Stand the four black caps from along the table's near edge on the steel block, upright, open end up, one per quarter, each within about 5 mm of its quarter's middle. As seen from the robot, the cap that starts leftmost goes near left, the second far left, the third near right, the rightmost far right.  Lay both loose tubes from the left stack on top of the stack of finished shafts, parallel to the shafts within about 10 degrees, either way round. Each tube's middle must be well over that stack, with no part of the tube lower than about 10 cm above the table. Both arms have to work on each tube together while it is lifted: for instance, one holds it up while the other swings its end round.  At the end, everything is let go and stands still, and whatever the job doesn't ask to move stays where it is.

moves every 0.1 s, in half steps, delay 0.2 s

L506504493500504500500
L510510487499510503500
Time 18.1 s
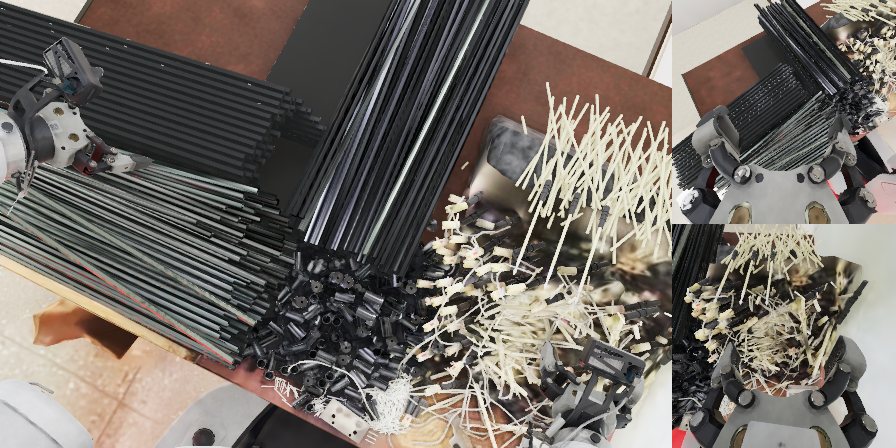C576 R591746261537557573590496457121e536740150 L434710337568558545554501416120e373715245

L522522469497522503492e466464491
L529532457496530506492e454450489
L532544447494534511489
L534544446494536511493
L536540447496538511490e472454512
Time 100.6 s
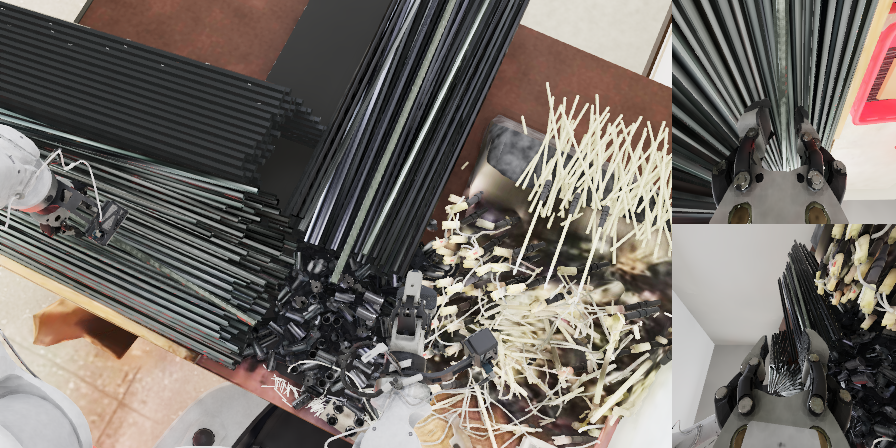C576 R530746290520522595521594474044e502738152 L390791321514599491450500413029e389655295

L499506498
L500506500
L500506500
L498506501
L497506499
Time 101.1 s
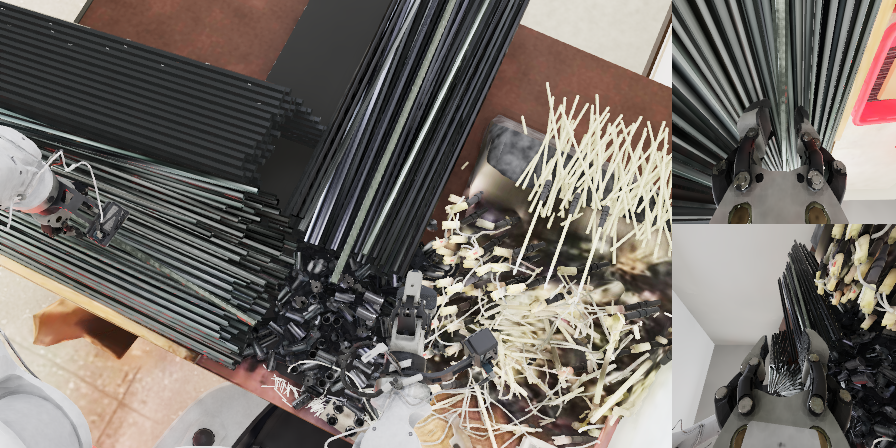C576 R530746290520522595521594474044e502738152 L390792321514599491450500414029e389656295

L500506500
L500506500
L500506500
L500506500
L500500500
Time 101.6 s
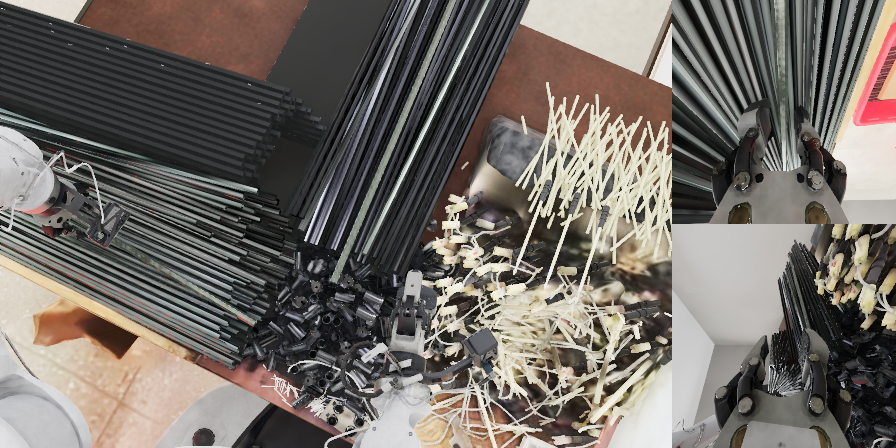C576 R530746290520522595521594474044e502738152 L390793321514599491450499414029e389657295

L500500500
hold
hold
L502500499499500498476
L502498499499500498476
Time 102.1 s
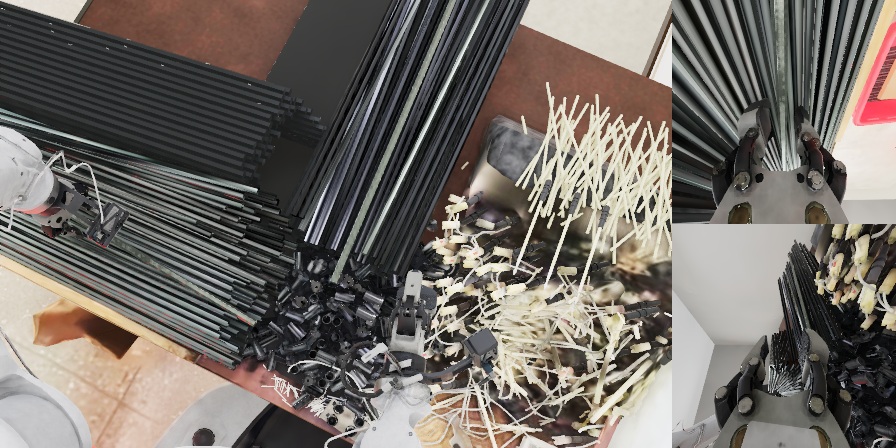C576 R530746290520522595521594474044e502738152 L390793321514599492450500413029e389656295

L500486500500500500484
L498476501500500500494
L504460498500500500494
L509448496500500500494
L517448495
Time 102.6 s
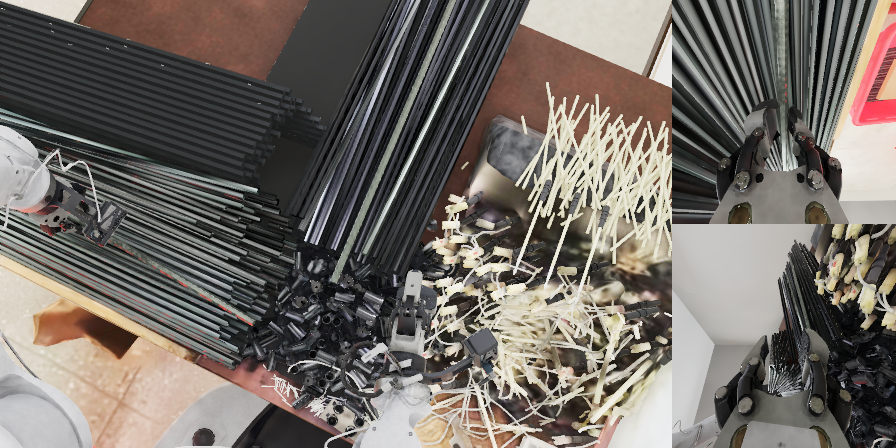C576 R530746290520522595521594474044e502738152 L390790321514599491450500413012e389654295

L519454494
L511474495
L504490498
hold
hold
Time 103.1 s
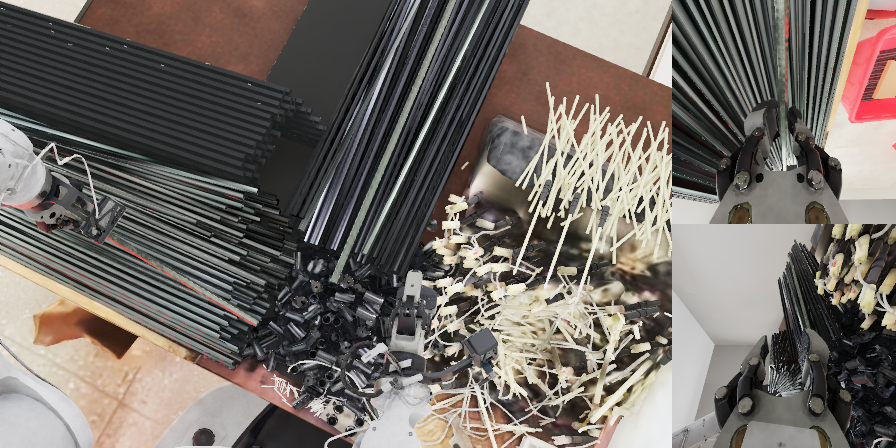C576 R530746290520522595521594474044e502738152 L393780320514599492450500413012e390644293

hold
L514496496500496500490
L525492493499492498490
L548486486500486496490
L562482482502480495490
L560482483502484495490
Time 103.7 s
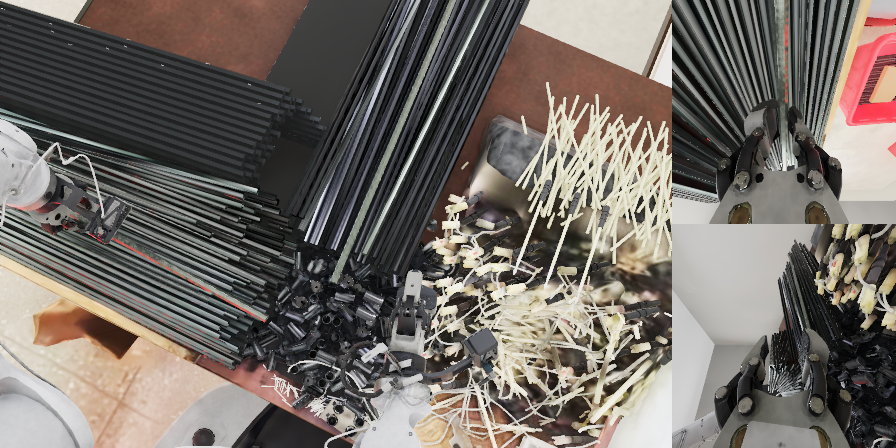C576 R530746290520522595521594474044e502738152 L396779319515599492454500411012e391643292

L560480483502484495490
L566478482502480495490
L570478481501480493490
L570478481501482493490e487486486
L573478482504480494490e485488485
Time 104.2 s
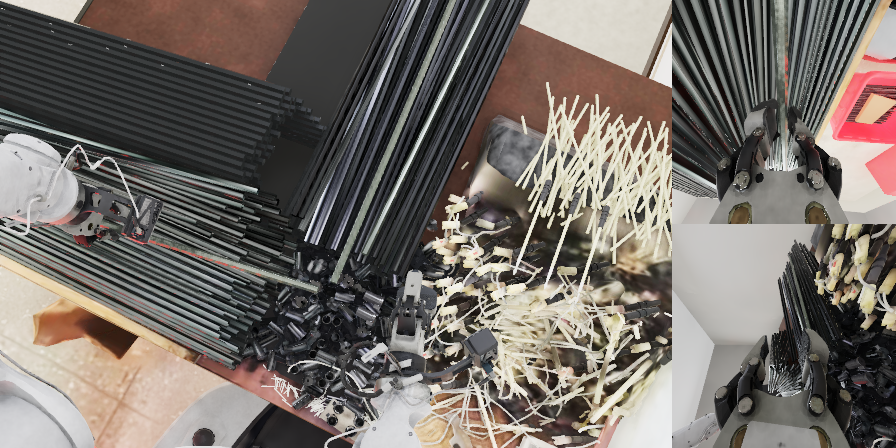C576 R530746290520522595521594474044e502738152 L411775315520598497471503404012e391637290

L576480480503480492490
L576480478503484492490
L574482479504486494490
L574482479504488494490
L576484478502490495490
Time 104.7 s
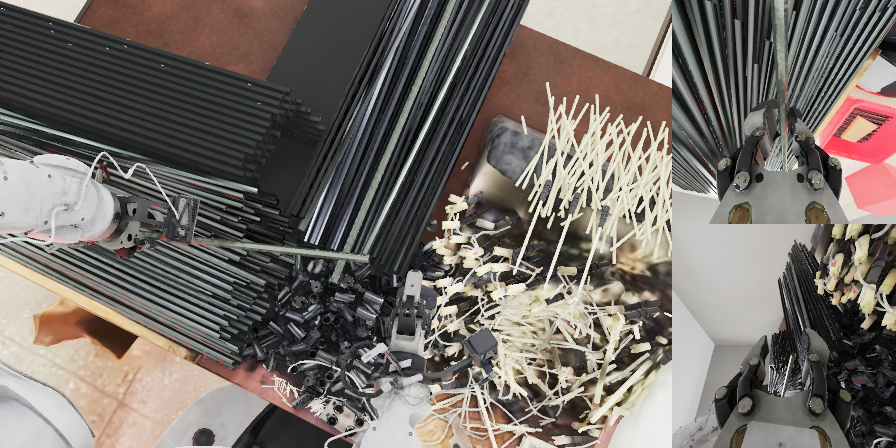C576 R530746290520522595521594474044e502738152 L428770310524597504489507401012e389635288

L576484478502490495490
L573486477504490494490e489522505
L572488476503494497490e491528508
L576488474503494497490
L577488478503496497490
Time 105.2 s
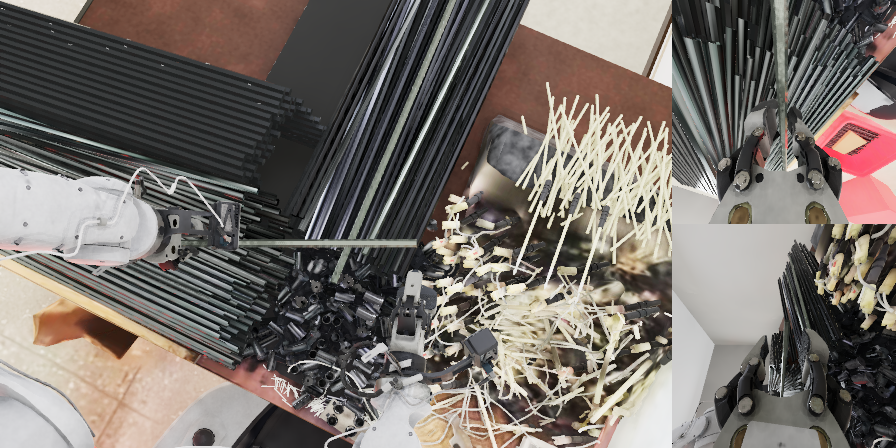C576 R530746290520522595521594474044e502738152 L445766306526596510499511401012e389637289

L573490473503498497490
L572490476503498497490
L570492475503498497490
R502502514 L570492476
R505506526 L571492474502498499490
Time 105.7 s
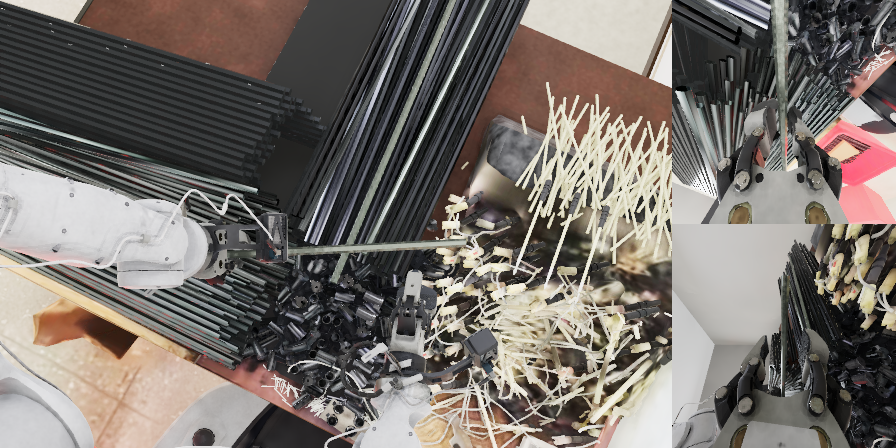C576 R530746290520522595521594474044e502738153 L463763301528595515504514401012e395641294

R511510545500502500493 L555494481e539514520
R514512559500502500493 L536496487502500499490e523514512
R512508549500500500493e527510547 L516498497
R510504533e528510529 L506500499
R504502515499500498471
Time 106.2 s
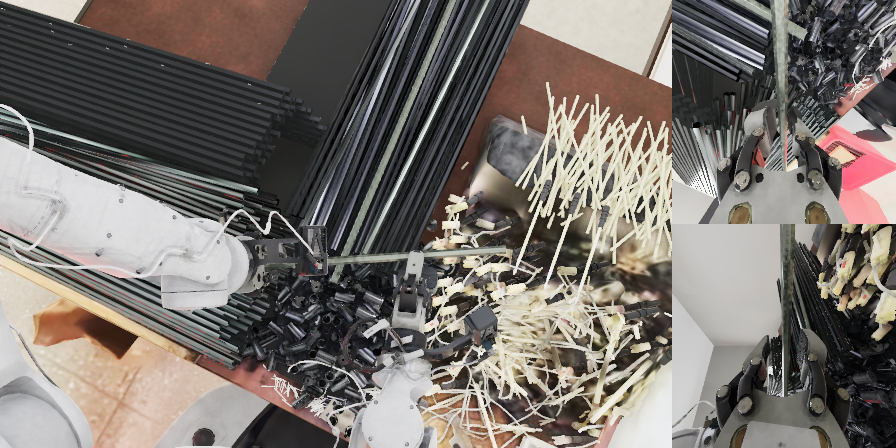C576 R532749299521522595520594473038e503740160 L476761297528594517506516401012e405643299

R501500506500500500472
R498500501500500500483
R498498501500500500495
R498498501500500500495
hold
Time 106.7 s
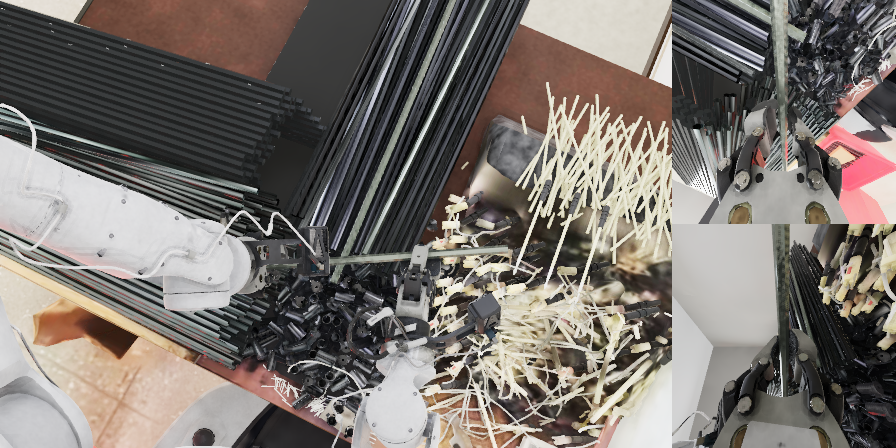C576 R533749301521523595520594473014e506741164 L476761297528594517506516401012e405644299

R501498513502494499504 L505500502499496498490
R505498522502490499500 L508500503497492499490
R513498545500480500490 L519498505496482500490
R518498562500472500490 L529498507493474499490
R521494574502468499504 L537498510494470496490
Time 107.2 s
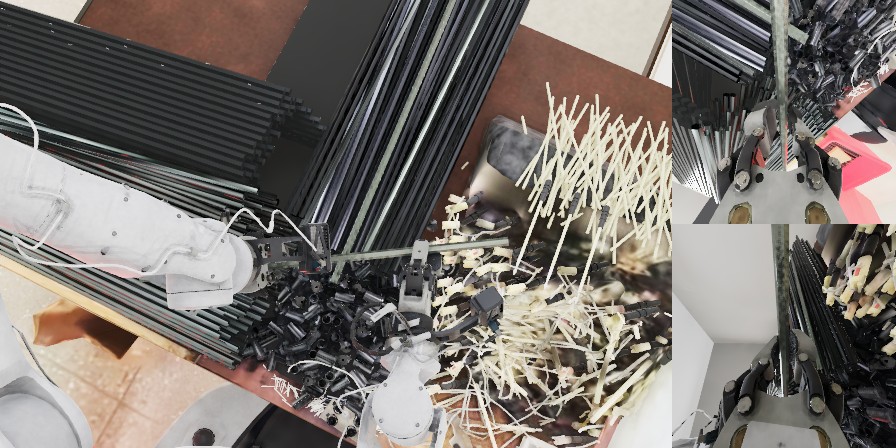C576 R533749304516523596521594474014e510741167 L477761297527595517511515402012e406644299

R517496575502466499500 L539498509494470496490
R512498549499478498500 L529498507497482497490
R509496551499478498490 L529496507496480495490
R503500562500470500490 L530498504491472495490
R507496547500480500504 L527496508496482495490
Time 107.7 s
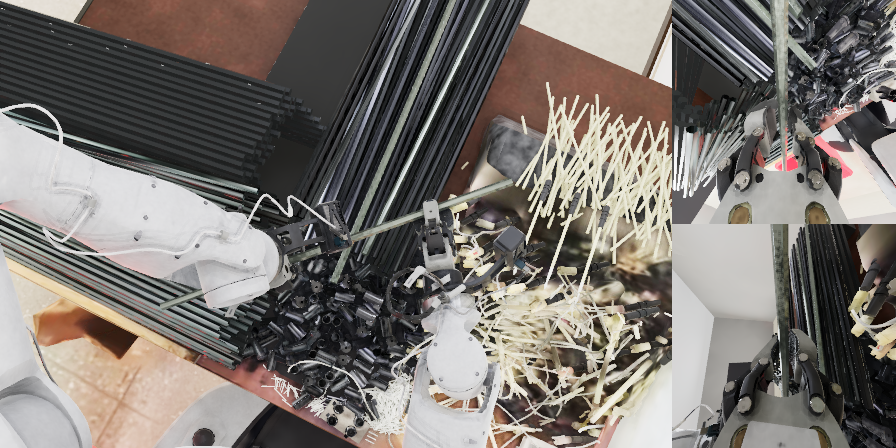C576 R536749320492522597527594481014e525740182 L483762299524595518534509406012e410648302

R504498546500480500500 L530496509496482495490
R497500558500470500500 L531498506494472496490
R498496562500468500500 L537498510495472493490
R497494554500474500500 L533496510497476493490
R495500535500482500500 L522498506498484494490
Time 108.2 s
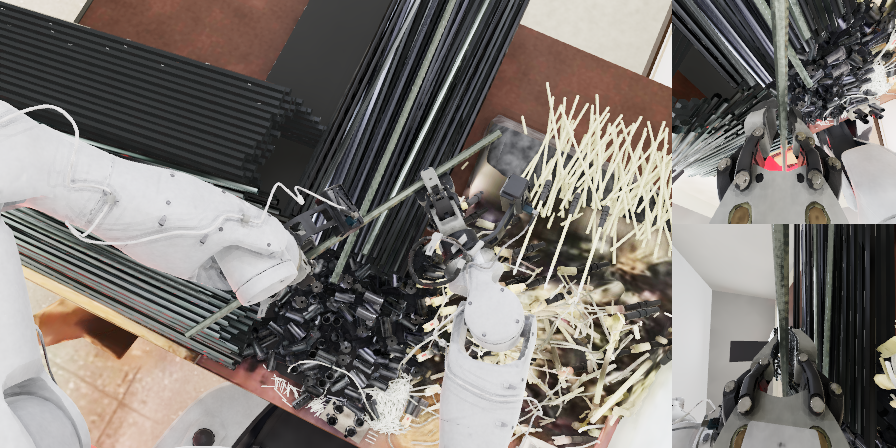C576 R535749333469522592531594488014e536733197 L489762300522596517555503416012e413652303

R497500523499488498500 L517498504498490496490e518494501
R498502510497494499523 L509498501e515488500
R500498504498498501523 L503496503
R500498500501500502516
hold
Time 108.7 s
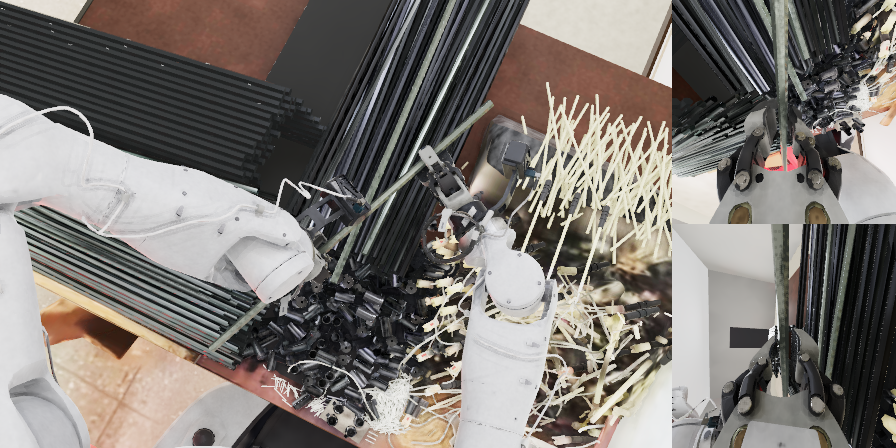C576 R535749339458523588533594492026e542725209 L493761301523596518564499423012e416654304

hold
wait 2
R505498491 L504500509498496501490
R511496480 L507502521496492500490
R523494457497500499505 L516502548493484499490
R533490440497500499505 L520504563488478498490e518498501
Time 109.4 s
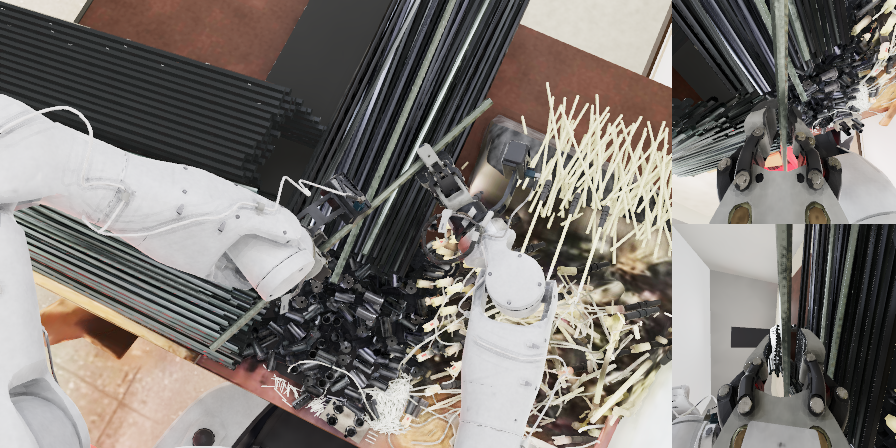C576 R535748339458522588532594492035e542726207 L493761302523596518565499424012e417654304

R527490451 L519502555493482499490e520494500
R527492451 L516504558493482499490
R528490442 L520506561490480498490
R534490442 L520506567490478498490
R525492452500502500506 L521510565489482496490
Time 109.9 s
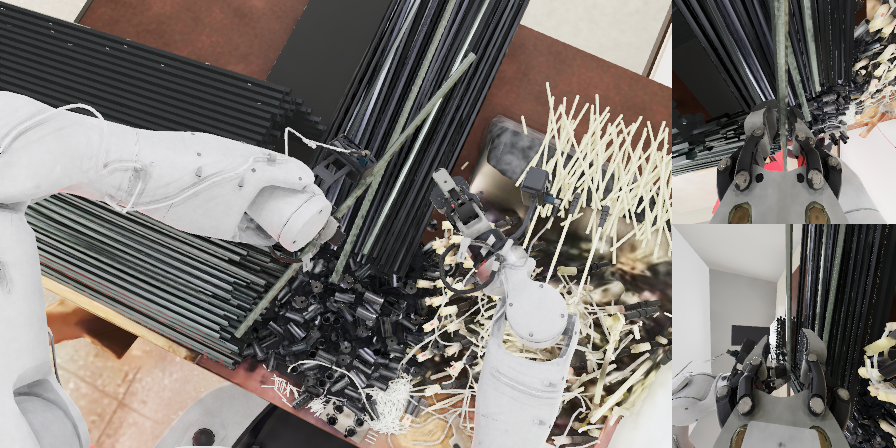C576 R540745327457522588532594492039e544732197 L498762315522597513576491435012e420654304

R521492458500500500506 L523516569488482497490
R519494459 L519518570488482498490e546510500
R518498471 L521520569488486497490e554514499
R511500480 L517522571488490498490
R507500486 L515522565490490498490
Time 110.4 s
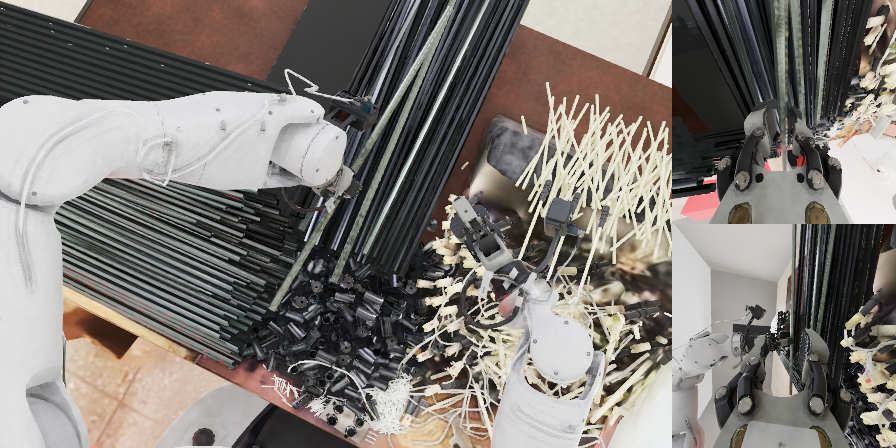C576 R546743316458522588532594492044e546735188 L504765330524597505584482449012e427658305

R505500491 L511518541493492499490
R503502497 L509514531495494498490
L510514528495496498490e541514493
L508514529496494500490e543512493
L503510527497496503490
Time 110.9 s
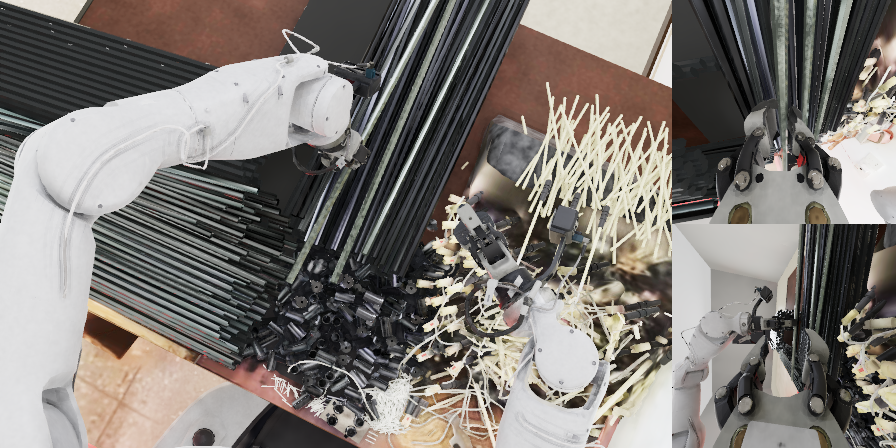C576 R547742314458522588532594492044e547736185 L507769342526597499586476456012e436664304

L503508523
L504508514497498499490
L503506507
L502504506
L503504507497498499490e523502492
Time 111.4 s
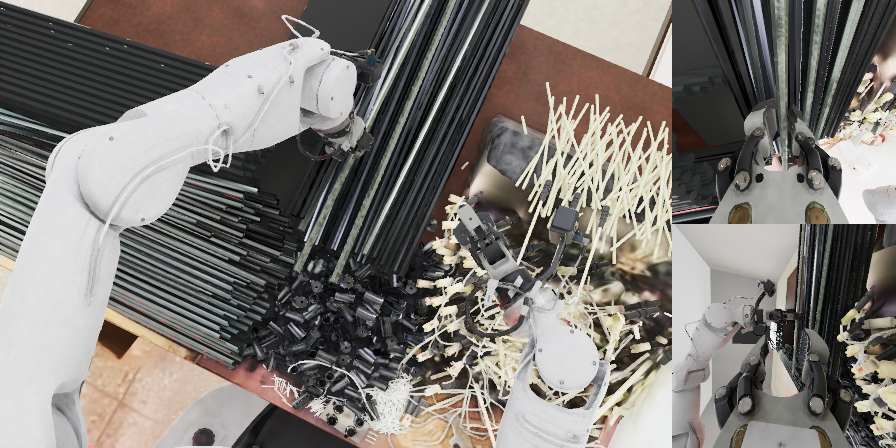C576 R547742313458522588533594492044e547736185 L508771347526597497588475458012e443668303

L504506509e527504491
L499504513501500502490
L501502513
L502504504
hold
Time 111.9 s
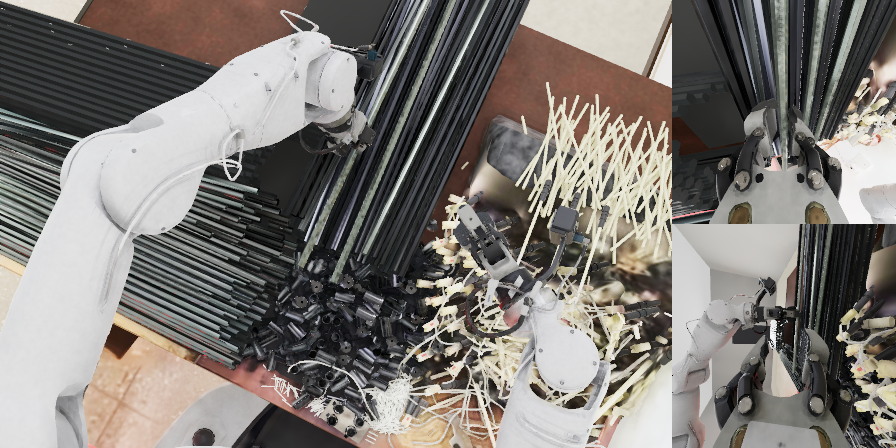C576 R547742313458522588532594492044e547736185 L509771349527596496588474460012e447669302

hold
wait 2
L499506498
L499510498
L500508500
L500508500
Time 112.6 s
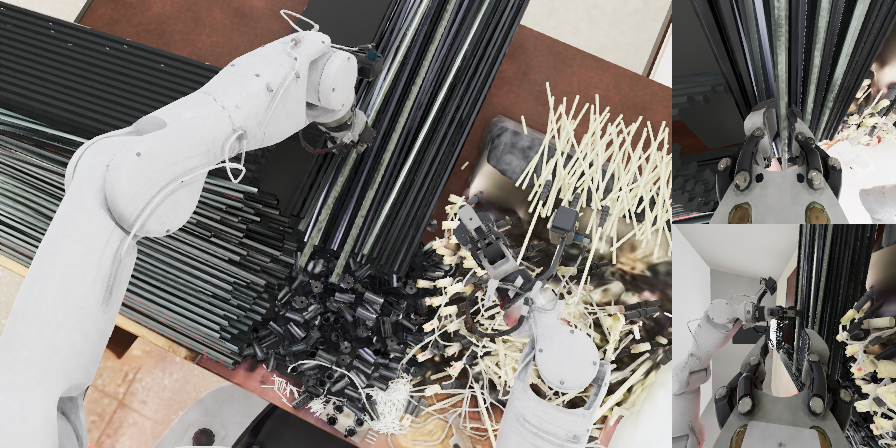C576 R547743313458522588532594492044e547736185 L509772349527596496588474460012e447670301

L500508500
L500508500
L502506499e517500493
L502506499e517498495
L495506504
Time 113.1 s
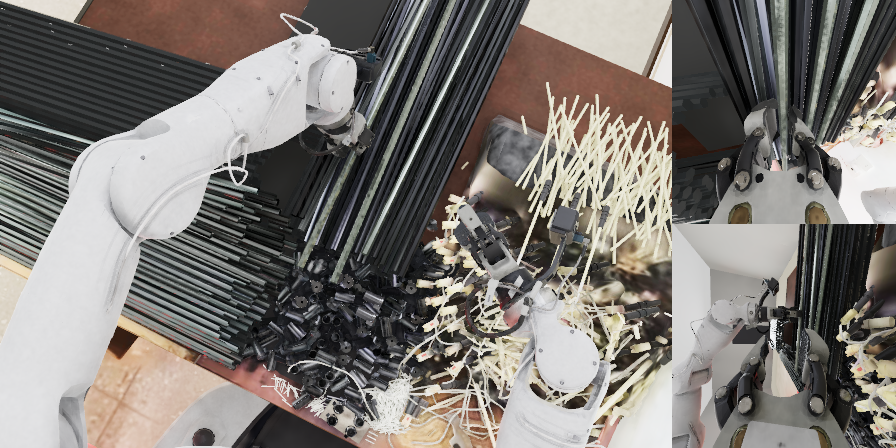C576 R547743313458522588532594492044e547736185 L509774349527596496588473460012e448672301

L498504505
L501506502
L500508500
L500508500
L500508500
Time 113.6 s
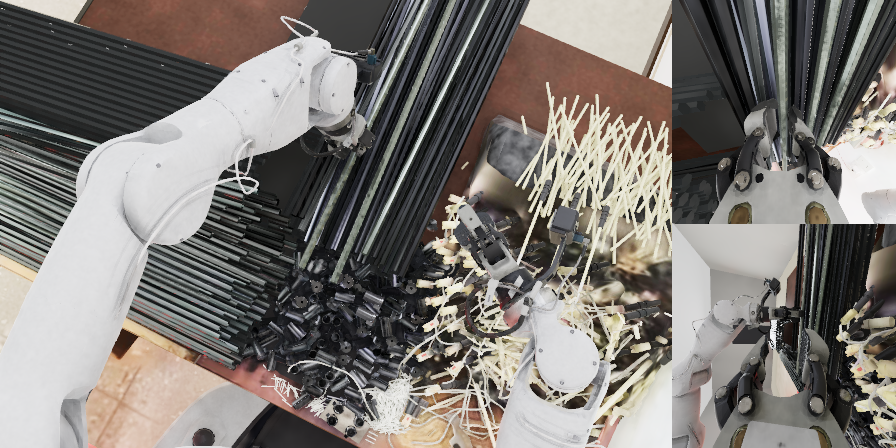C576 R547743313458522588532594492044e547736185 L509776349527596496588474460012e450672300

L500500500
L500500500
hold
hold
L499500498500500500514
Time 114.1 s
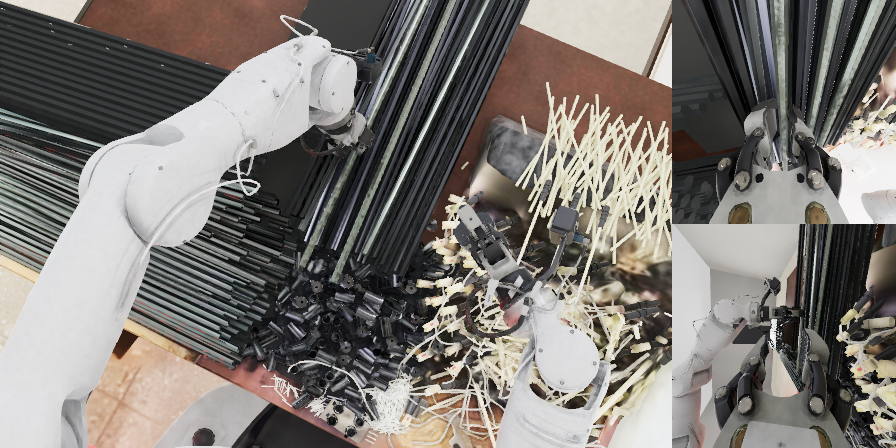C576 R547743313458522588532594492044e547736185 L509776350527596496588474460012e450673300

L499500498500500500514
L500500500500500500512
hold
hold
hold
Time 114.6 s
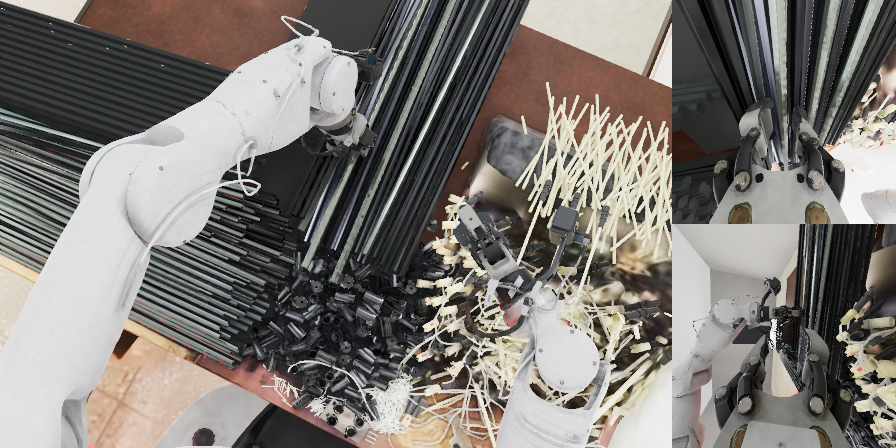C576 R547743313458522588532594492044e547736185 L510776350527596496588474460024e450673300

hold
L498486501
L498470501
L496444495
L493428490
L490420482
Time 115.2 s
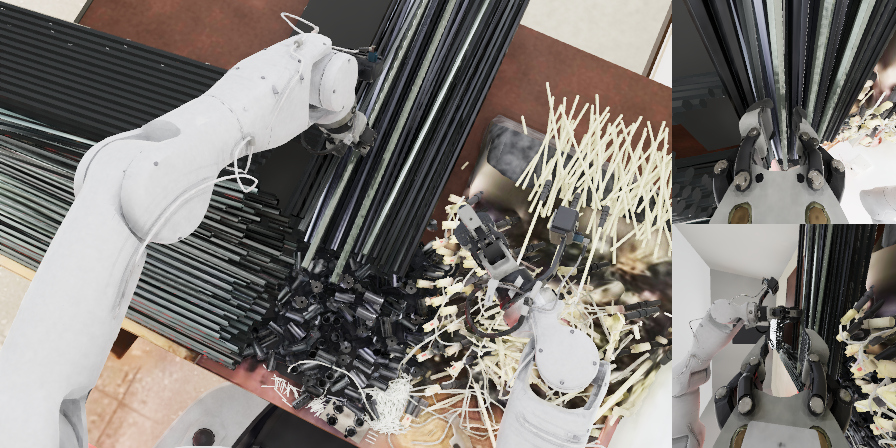C576 R547743313458522588532594492044e547736185 L509772349527596496588474460024e449669301

L488420477
L487436475
L488450477
L492474486
L497488497
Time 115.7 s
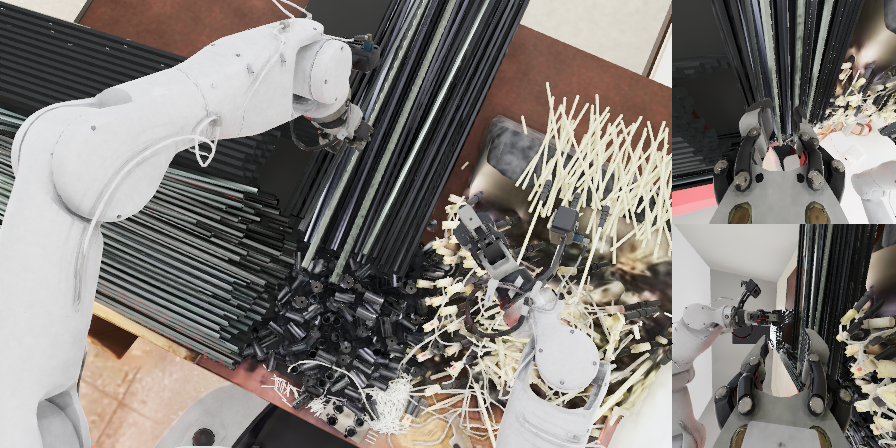C576 R547743313458522588532594492044e547736185 L507756344527596496588474460024e442652302

hold
hold
hold
hold
hold
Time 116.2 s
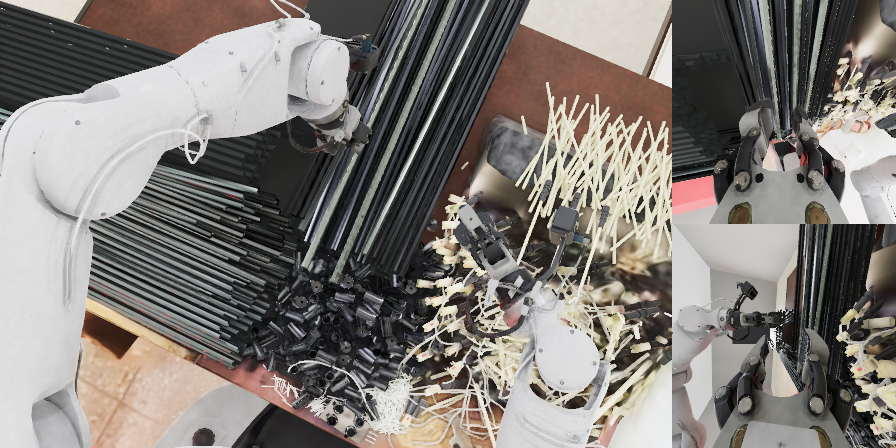C576 R547743313458522588532594492044e547736185 L506753343527596496588474460024e440649302

hold
hold
hold
hold
hold
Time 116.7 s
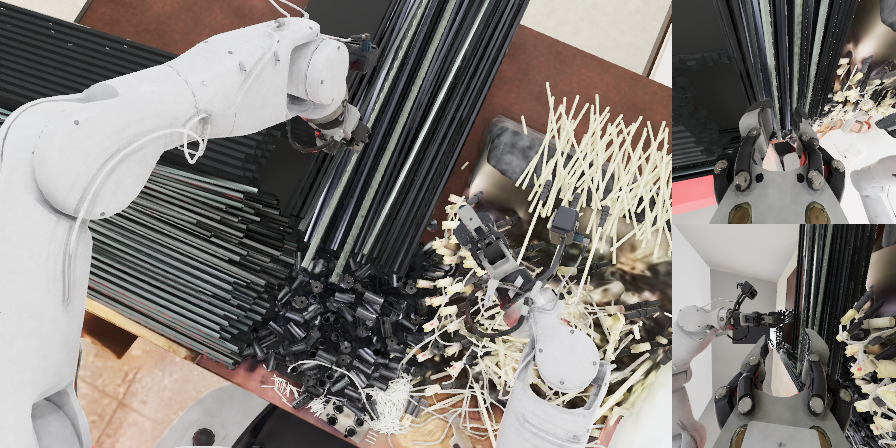C576 R547743313458522588532594492044e547736185 L506753343527596496588474460024e440649302

hold
hold
hold
hold
hold
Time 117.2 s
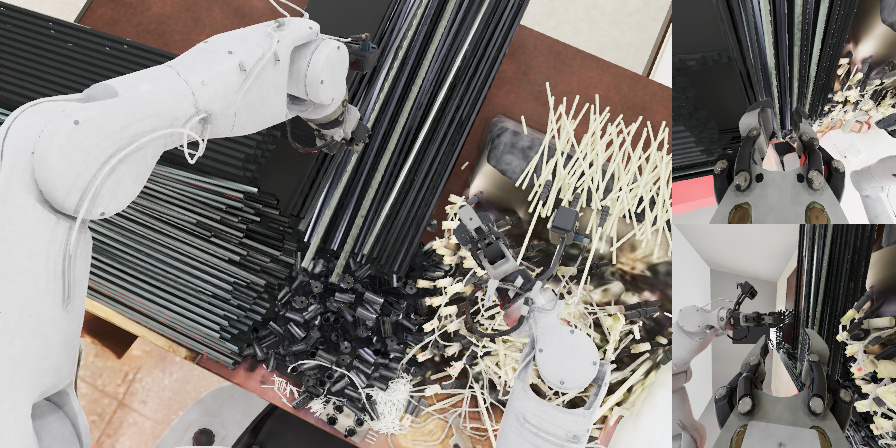C576 R547743313458522588532594492044e547736185 L506753343527596496588474460024e440649302

done
